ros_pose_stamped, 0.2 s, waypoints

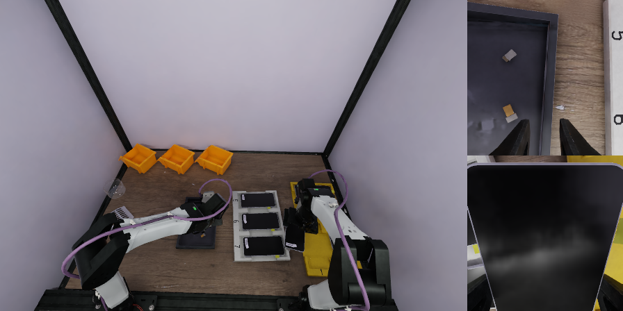R 263 -301 82, 5 4 -100, -22 -97 -5, 76. L 307 40 74, 53 -8 -85, 8 -99 15, 22. Camera -83 -48 859, 69 0 -73, 2 -100 1
right_pose: {position: {x: 0.2631, y: -0.3008, z: 0.0817}, orientation: {x: -0.993, y: 0.114, z: -0.021, w: 0.025}}
right_gripper: {position: 0.0760}
left_pose: {position: {x: 0.3071, y: 0.0397, z: 0.0744}, orientation: {x: 0.959, y: 0.061, z: 0.270, w: 0.059}}
left_gripper: {position: 0.0218}

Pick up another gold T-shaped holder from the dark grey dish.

right_pose: {position: {x: 0.2443, y: -0.3612, z: 0.0717}, orientation: {x: -0.997, y: 0.072, z: -0.034, w: -0.019}}
right_gripper: {position: 0.0349}
left_pose: {position: {x: 0.3048, y: 0.0577, z: 0.0644}, orientation: {x: 0.955, y: 0.153, z: 0.255, w: -0.003}}
left_gripper: {position: 0.0220}
